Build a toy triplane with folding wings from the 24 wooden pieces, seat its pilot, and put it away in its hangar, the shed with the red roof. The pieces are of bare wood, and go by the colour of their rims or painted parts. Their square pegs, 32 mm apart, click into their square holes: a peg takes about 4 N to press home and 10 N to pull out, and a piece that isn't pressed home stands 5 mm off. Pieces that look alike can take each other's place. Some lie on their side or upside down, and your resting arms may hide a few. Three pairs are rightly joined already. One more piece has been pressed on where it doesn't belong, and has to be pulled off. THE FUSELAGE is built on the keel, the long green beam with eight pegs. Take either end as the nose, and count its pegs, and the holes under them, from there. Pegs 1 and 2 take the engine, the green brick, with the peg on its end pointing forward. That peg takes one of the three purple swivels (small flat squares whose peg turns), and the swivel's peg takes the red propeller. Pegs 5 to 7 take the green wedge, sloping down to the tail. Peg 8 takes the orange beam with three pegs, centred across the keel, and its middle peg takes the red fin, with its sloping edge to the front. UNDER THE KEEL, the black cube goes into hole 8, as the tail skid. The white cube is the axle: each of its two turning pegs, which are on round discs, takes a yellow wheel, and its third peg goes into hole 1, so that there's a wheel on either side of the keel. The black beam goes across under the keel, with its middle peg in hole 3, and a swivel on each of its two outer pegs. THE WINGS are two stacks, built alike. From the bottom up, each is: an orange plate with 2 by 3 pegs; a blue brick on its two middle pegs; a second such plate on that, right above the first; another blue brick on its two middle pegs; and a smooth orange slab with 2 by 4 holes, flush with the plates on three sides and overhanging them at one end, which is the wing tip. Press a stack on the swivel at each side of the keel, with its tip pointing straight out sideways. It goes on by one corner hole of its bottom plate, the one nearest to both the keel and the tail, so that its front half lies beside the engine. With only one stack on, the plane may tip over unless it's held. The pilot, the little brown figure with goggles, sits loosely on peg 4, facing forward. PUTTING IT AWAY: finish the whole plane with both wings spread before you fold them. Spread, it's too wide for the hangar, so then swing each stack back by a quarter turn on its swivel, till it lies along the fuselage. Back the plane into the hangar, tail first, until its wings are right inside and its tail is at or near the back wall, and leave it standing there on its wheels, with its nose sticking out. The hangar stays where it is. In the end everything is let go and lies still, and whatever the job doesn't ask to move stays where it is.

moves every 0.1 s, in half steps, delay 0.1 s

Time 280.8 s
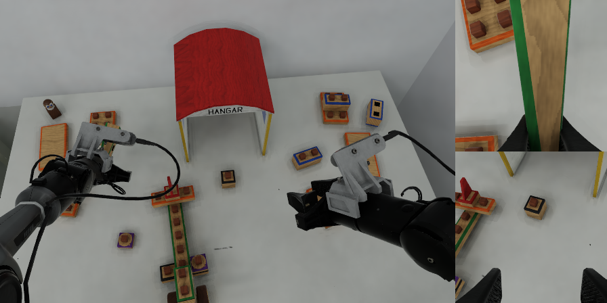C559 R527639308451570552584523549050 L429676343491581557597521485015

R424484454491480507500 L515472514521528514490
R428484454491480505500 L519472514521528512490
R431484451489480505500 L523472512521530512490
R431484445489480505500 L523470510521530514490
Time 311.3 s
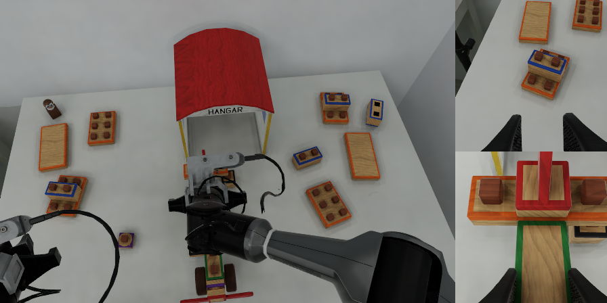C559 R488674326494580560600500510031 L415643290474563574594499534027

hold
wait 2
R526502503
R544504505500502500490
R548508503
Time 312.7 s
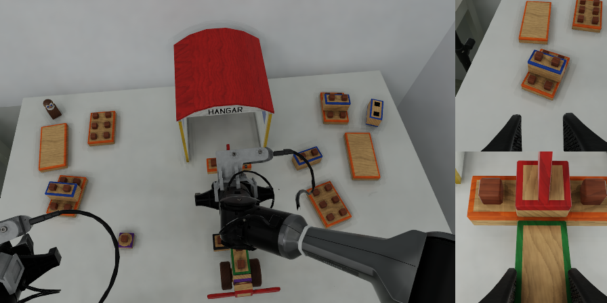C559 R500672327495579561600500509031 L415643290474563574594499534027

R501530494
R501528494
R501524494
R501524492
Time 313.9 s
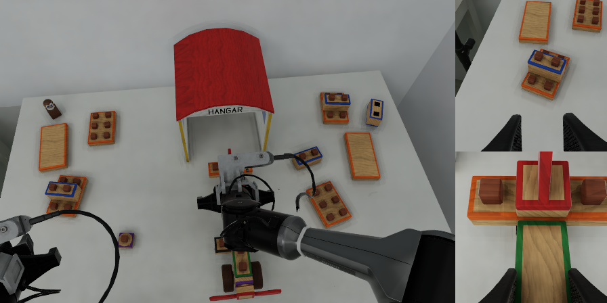C559 R501676327495580560600500509031 L415643290474562574594499534027

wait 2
R500498504502500498490
R497496506504498498490
R498500504
R496502504
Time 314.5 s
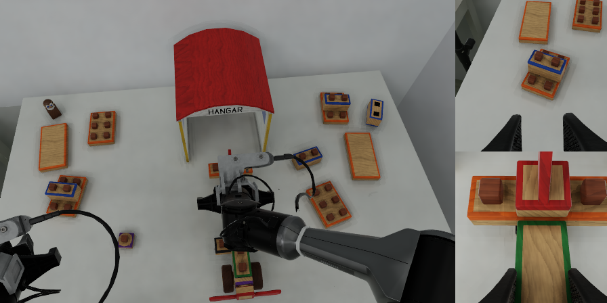C559 R501676327495580560600500509031 L415643290474562574594499534027

R496502502
hold
hold
hold
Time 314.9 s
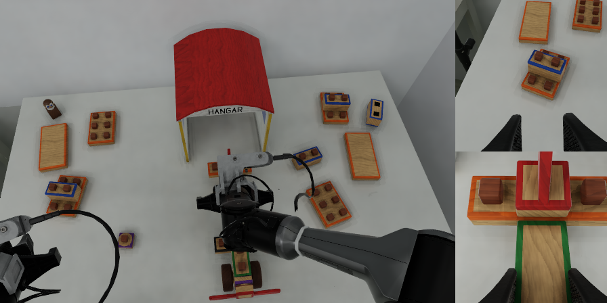C559 R501676327494579561600500509031 L415643290474563574594499534027

hold
hold
hold
hold
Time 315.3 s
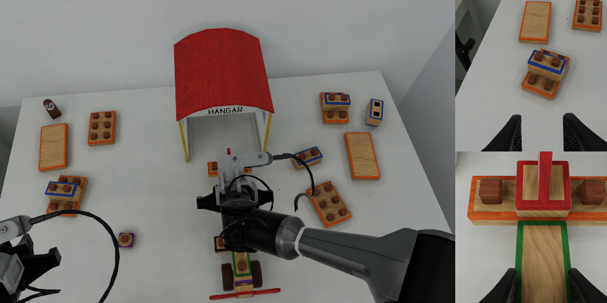C559 R501676328494579561600500509031 L415643290474563574594499534027

hold
hold
hold
R498500500
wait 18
R500500502
R498500502
R498502502
R498504502
R500504502
R500504500
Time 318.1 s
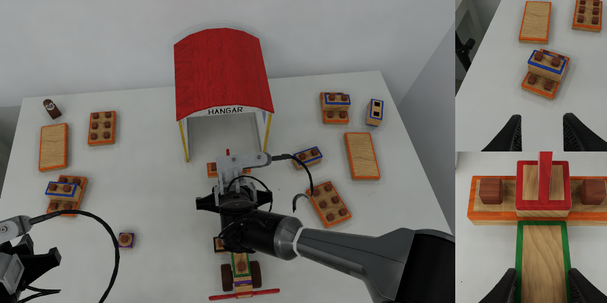C559 R500677327494579561600500509031 L415643290474562574594499534027

R500506500
R500508500
R500508500
R500508498
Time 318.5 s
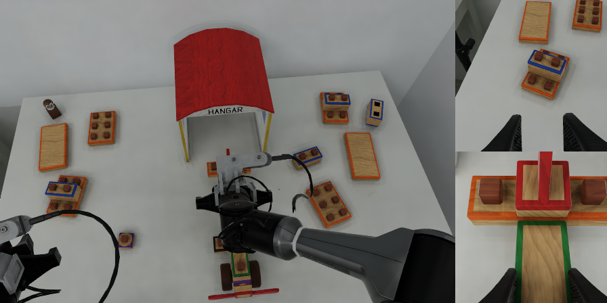C559 R500677328495579562600500509031 L415643290474562574594499534027

R500508498
R500508498
R502508498
R502506498
R502506498
R502506496
R502506496
R502506498
R502504498
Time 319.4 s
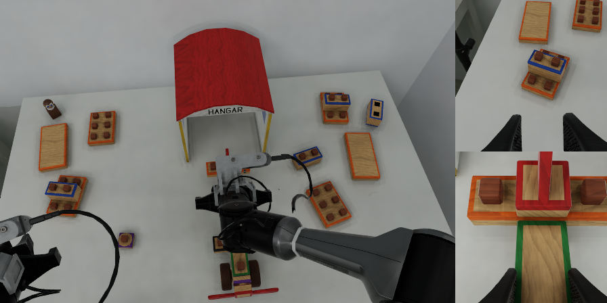C559 R500677328494578562600500509031 L415643290474562574594499534027

R502504498
R502504496
R502504498
R502504498
R502504498
R502504498
R502504498
R502504498
R502504498
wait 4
L481502524503498508500
L461502548506498519500
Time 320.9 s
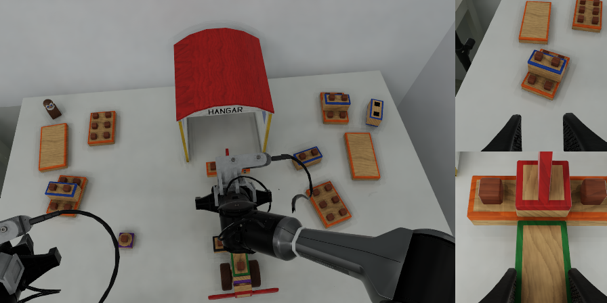C559 R500677328494578562600500509031 L415643291474562574594499534027

L458500554508498521500
L469504567512504521500
L482504579514512522500
L491502565512512517500
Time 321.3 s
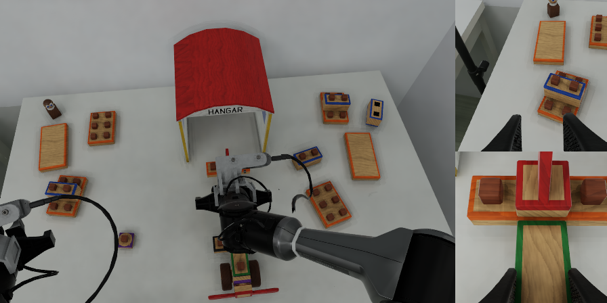C559 R500677328494578562600500509031 L409644299468556576594507534027

L511502566514520516500
L529508569517526514500
L530504561515526510500
L542506557514530505500
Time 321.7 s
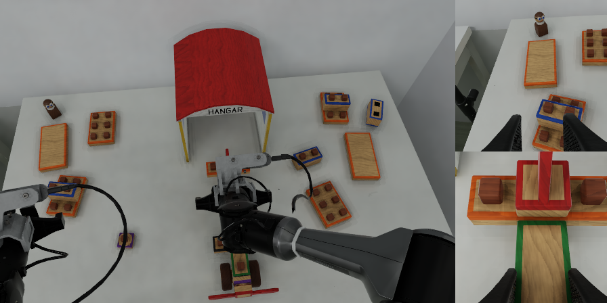C559 R500677328494578562600500509031 L410647310471550582596513526027

L556510556514536501500
L557508546512532499500
L566512539511534495500
L575514536511536491500
